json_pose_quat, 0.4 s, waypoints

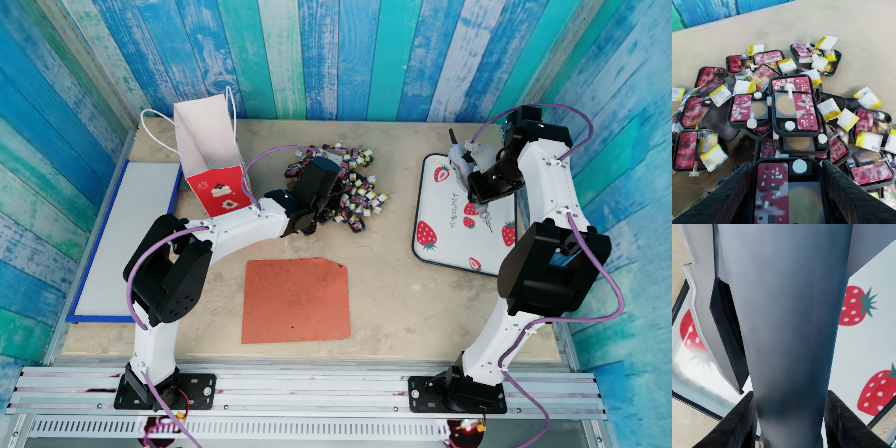R 411 -374 140, 17 7 -98, 37 -93 0, 32. L 472 -27 104, 77 -24 -59, -32 -95 -3, 37. Camera -45 -38 839, 47 -1 -88, 1 -100 2
{"right": {"position": [0.411, -0.374, 0.140], "rotation": [0.019, -0.978, -0.186, -0.092], "gripper": 0.032}, "left": {"position": [0.472, -0.027, 0.104], "rotation": [0.058, 0.879, -0.151, 0.449], "gripper": 0.037}}

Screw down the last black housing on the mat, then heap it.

{"right": {"position": [0.407, -0.411, 0.104], "rotation": [-0.016, -0.984, -0.177, 0.022], "gripper": 0.000}, "left": {"position": [0.486, -0.030, 0.109], "rotation": [0.070, 0.863, -0.133, 0.483], "gripper": 0.035}}
